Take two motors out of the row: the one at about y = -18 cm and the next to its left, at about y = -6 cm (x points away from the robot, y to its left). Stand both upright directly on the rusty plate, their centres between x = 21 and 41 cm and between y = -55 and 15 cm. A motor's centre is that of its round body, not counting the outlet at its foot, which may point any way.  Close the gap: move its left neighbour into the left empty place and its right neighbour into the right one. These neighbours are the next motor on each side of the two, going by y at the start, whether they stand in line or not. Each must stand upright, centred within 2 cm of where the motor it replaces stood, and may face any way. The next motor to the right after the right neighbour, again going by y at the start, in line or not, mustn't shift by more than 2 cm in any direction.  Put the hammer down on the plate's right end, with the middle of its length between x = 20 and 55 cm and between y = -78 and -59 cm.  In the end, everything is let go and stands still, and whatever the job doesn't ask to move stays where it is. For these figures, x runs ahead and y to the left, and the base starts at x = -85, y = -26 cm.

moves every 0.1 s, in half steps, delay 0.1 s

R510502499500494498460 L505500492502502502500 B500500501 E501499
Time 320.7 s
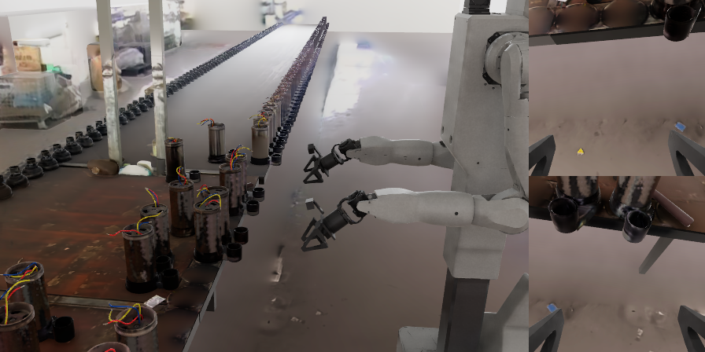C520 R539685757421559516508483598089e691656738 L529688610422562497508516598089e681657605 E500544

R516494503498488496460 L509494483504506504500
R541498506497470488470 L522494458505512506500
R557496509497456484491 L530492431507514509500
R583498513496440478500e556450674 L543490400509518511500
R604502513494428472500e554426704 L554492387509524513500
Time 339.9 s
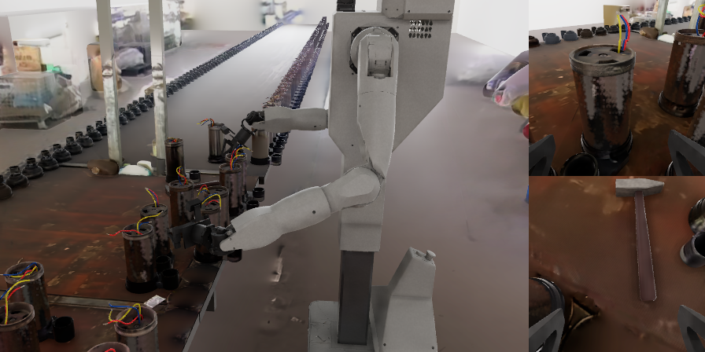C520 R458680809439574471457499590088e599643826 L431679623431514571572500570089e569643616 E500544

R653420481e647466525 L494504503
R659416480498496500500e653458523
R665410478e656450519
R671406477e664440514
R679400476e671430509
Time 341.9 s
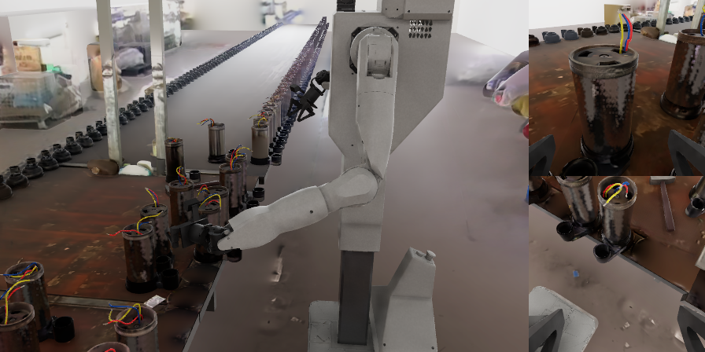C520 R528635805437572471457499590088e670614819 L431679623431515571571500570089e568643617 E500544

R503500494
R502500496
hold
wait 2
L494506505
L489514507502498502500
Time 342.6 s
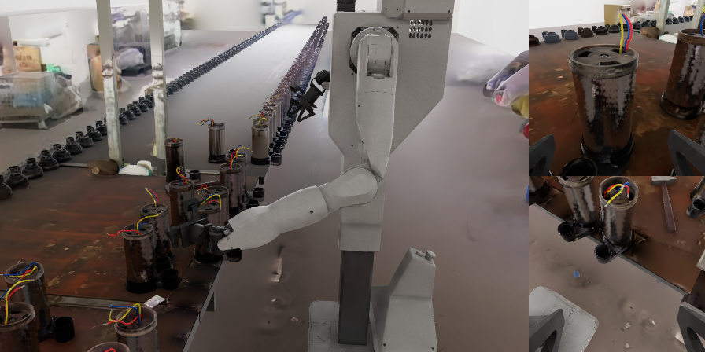C520 R528635804437572470456499590088e670614819 L430680623431515571571499570089e566644618 E500544

L472530521
L461544536505498506500
L448554547505500506500
L440554549507498507500
L440532545505498506500
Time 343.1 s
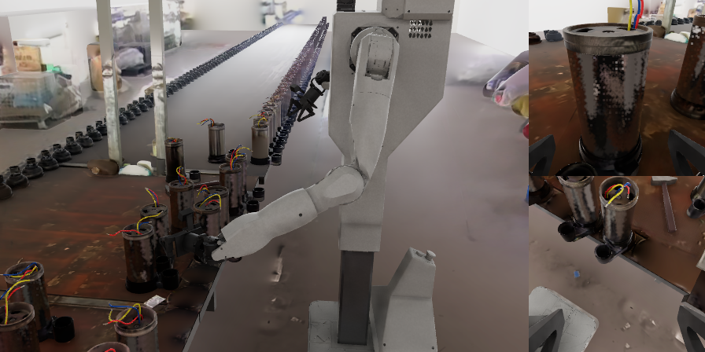C520 R528635804437572470456499590088e670614819 L422692629429511569570500572089e556644625 E500544

L446510545
L461496536
L472494523
L479496516
L483502516
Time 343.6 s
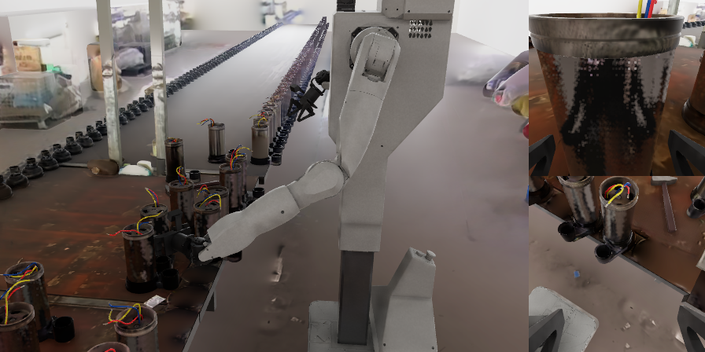C520 R528635804437572470456499590088e670614819 L413693637428509569570500572089e545642632 E500544

L483500518
L484498522
L487496515
L493494507
L496496504500500502473
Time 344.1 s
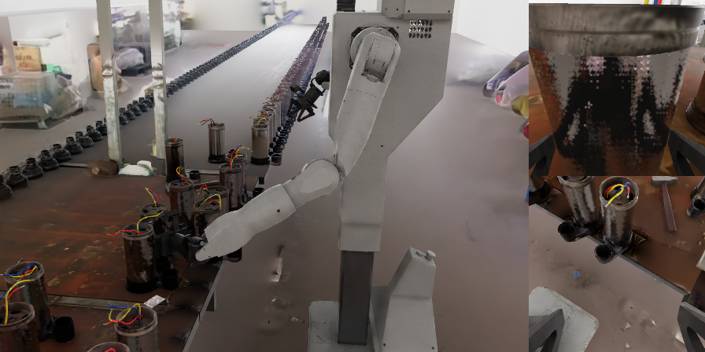C520 R528635804437572470456499590088e670614819 L411694639429510569570500572089e542641633 E500544

L496496504500500502473
L494496505500500502474
L496496504
L496496502
hold
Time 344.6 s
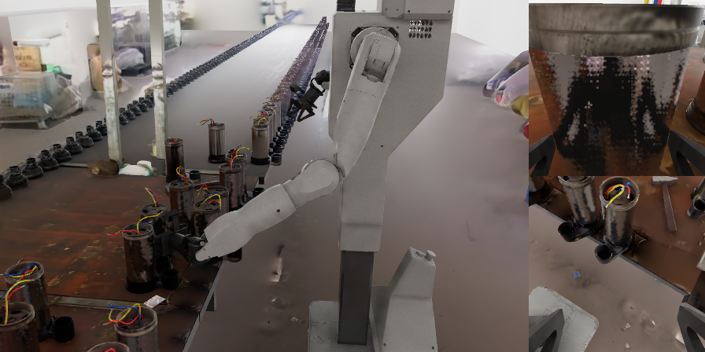C520 R528635804437572470456499590088e669614819 L411694639429510569570500572089e543641633 E500544

hold
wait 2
L506478498
L514458495
L528452496500498502490
L538450495
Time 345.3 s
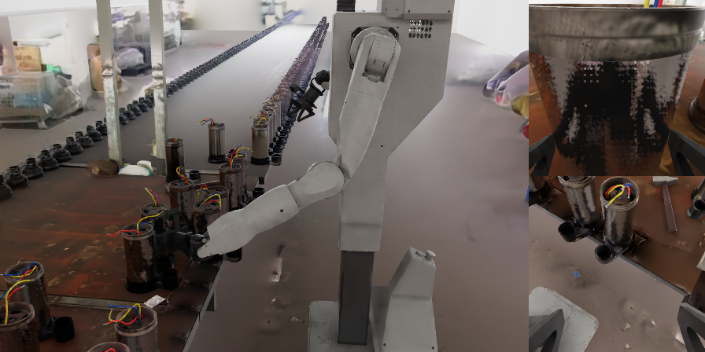C520 R528635804437572470456499590088e669614819 L413694640427514567567499574089e549644632 E500544

L543452482505498508490
L542454472507494507490
L541454458507490509490
L544454452505490512490
L542454450505488510490
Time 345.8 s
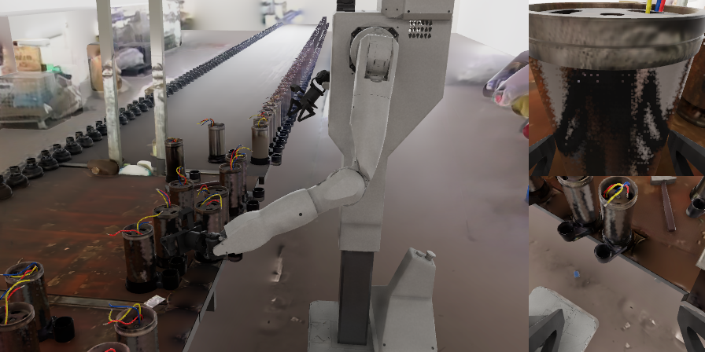C520 R529635804437572470457499590088e670614818 L425694636424515563563498577089e565648629 E500544

L539454444505486510490
L535456441505486510490
L530456437503486512490
L530456435503484512490
L530456435503484510490
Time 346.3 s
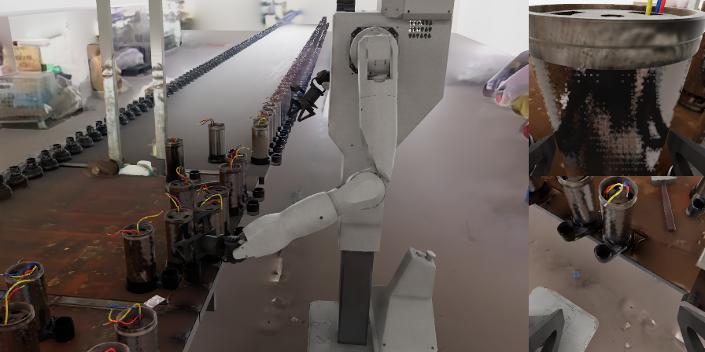C520 R529635804437572470457499590088e670614818 L436694627418515555556498583088e579649627 E500544

L532456437503484510490
L535456441503486510490
L535456446503490512490
L536456450503494512490
L531456461503496510490
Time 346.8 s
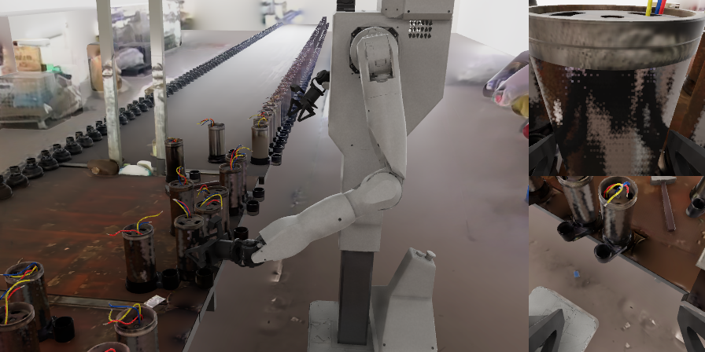C520 R529635804437572470457499590088e670614818 L446694616413515547548498588088e590649626 E500544

L525456468501498510490
L514456477501500510490
L504456482503500512490
L493486489503500512490
L487514495503500512490
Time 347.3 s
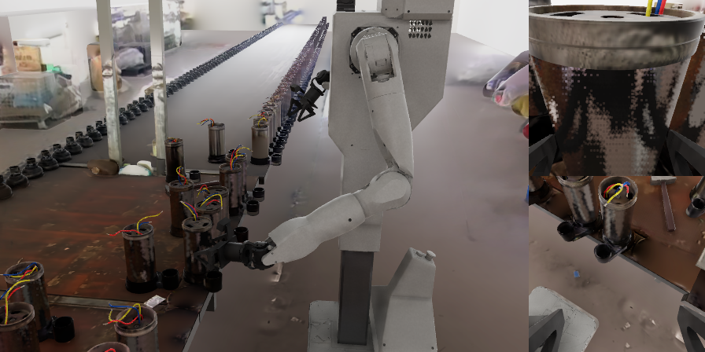C520 R529635804437572470457499590088e670614818 L451694614413513547547498588087e594649625 E500544

L485510493501498508490
L487506493
L493504489498496498514
L495502490
L497502488
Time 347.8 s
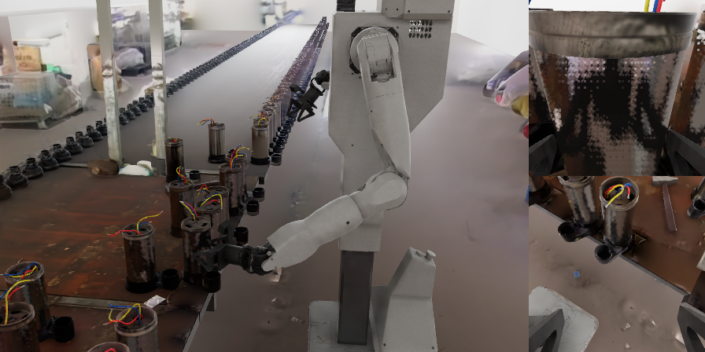C520 R528635804437572470456499590088e669614819 L450694614412508547548500588088e592649626 E500544

L499502488
L499502490
L499502492
L499502492
L509502487
L519502482
L548502470
L572500456500496500500
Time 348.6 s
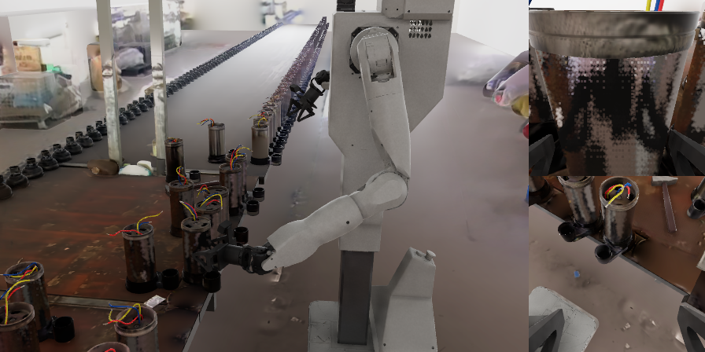C520 R528635804437572470456499590088e669614819 L452693612412508546547500588090e595649626 E500544

L591500466500488498480
L576508501498494496480
L585508526502492496489
L563512532504496496500
L554494569502488498500
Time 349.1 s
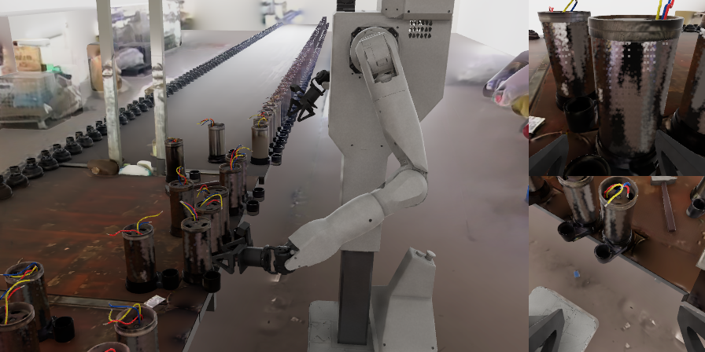C520 R528635804437572470456499590088e670614819 L467691604406509533533500594068e610648628 E500544

L536500565500492496500
L535478599502490500500
L529494580504494498500
L533480599504488500500
L527496578504494498500
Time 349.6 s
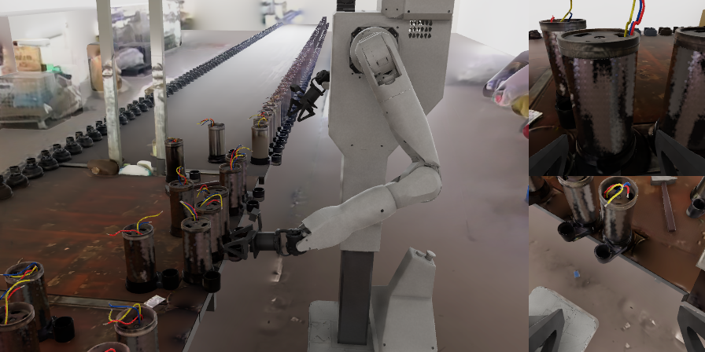C520 R528635804437572470456499590088e670614819 L472688616402512517518501598068e623648641 E500544

L529482598502490500500
L521492578
L525478596502490500500
L529480620504482498500
L529470624502480498500
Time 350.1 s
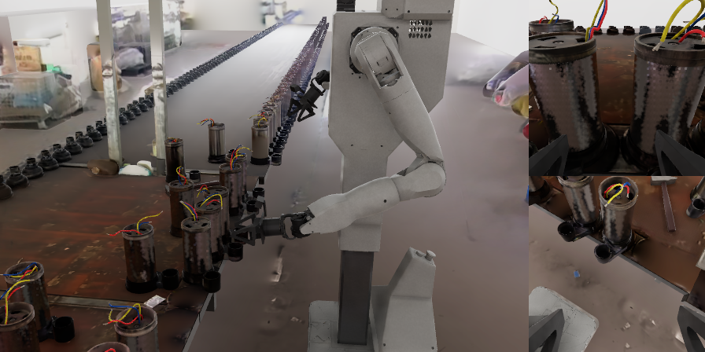C520 R528635804437572470456499590088e670614819 L475683632401512501502503600068e631647656 E500544

L528480628506486497500
L522484584504492500500e534482517
L516490549504496500500e528486471
L512496521
L507498511500506500500
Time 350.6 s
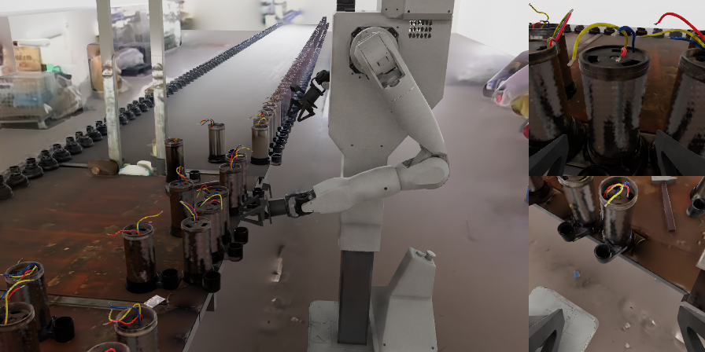C520 R528635804437572470456499590088e670614819 L479680650401514491491501600068e637645667 E500544

L504500518502508500500
L504500520502508502500
L504500522502508502500
L504500522502506500500
L503500514
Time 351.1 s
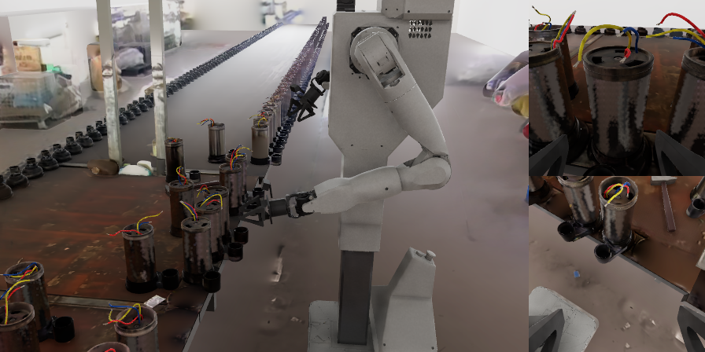C520 R528635804437572470456499590088e670614819 L479680650401514493493501600068e638644665 E500544

L503500506
L500500504
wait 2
L498506502
L494512501500502502500
L484524501501502506500e481510470
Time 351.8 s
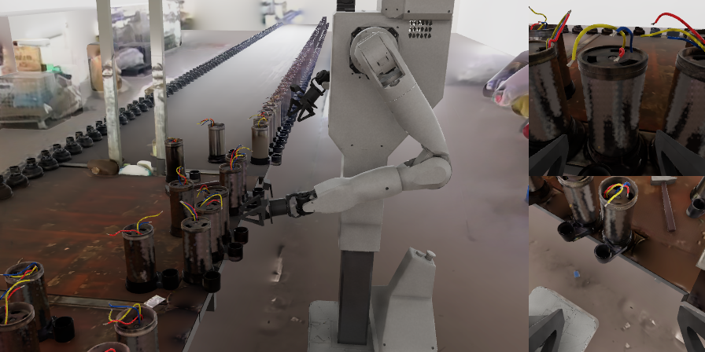C520 R528635804437572470456499590088e670614819 L480681651401514494494500600068e637645664 E500544

L476538500499502506500e469514463
L460550498497502508500
L451558490499500510500
L443558495499500510500
L438548498499502508500e426528485
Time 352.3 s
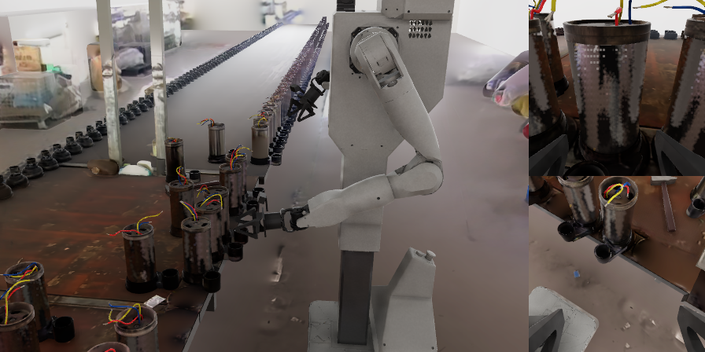C520 R528635804437572470456499590088e670614819 L472694651400508495495500600068e628649661 E500544

L440522499e436522482
L441502495
L453486490
L463484493
L467482491
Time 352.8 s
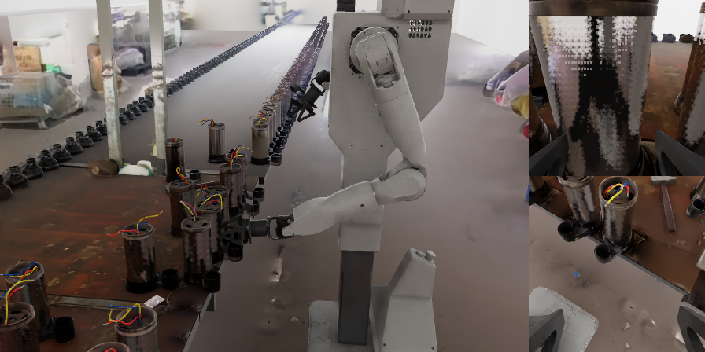C520 R528635804437572470456499590088e670614819 L462697652400506496496500600068e616653659 E500544

L459480490500498500500
L441472489500496502500
L429462490500496504500
L421462493498496504500
L419462489499494506500
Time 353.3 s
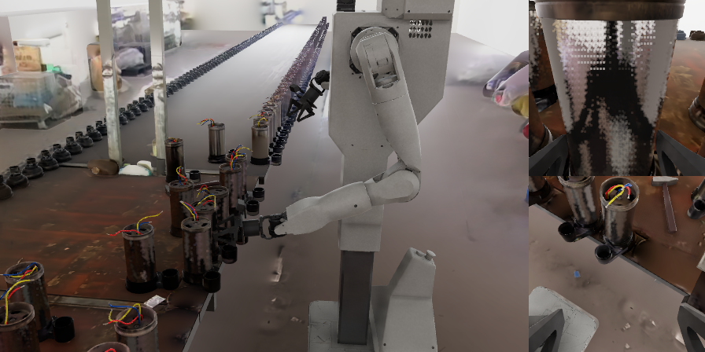C520 R528635804437572470456499590088e669614819 L454696649401509493493500600069e610655660 E500544

L415462487500492506500
L414464485500492506500
L416464485499492508500
L418464485499492508500
L418464485498490506500
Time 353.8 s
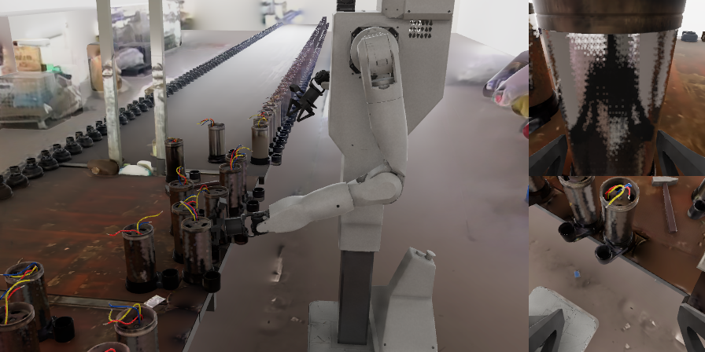C520 R528635804437572470456499590088e669614819 L439695648401509488488500599070e596657662 E500544

L418464485498490506500
L416464483500490506500
L416464483500490506500
L418464481498490506500e421496496
L418464481498490506500e421492494
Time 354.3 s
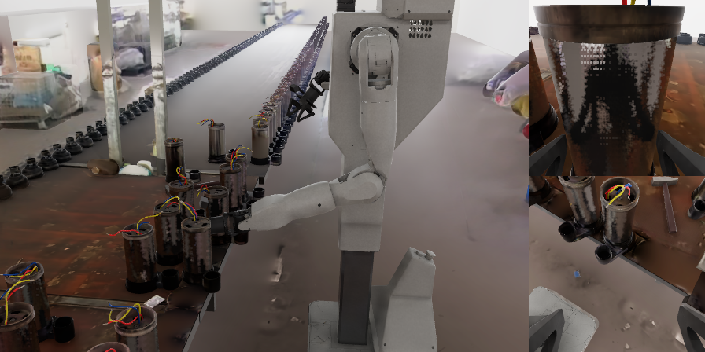C520 R528635804437572470456499590088e669614819 L424694645403509480480500598071e580657664 E500544

L420462478498492506500
L420460474499492508500
L419460473499492508500
L419460469498492506500
L421460464498494506500
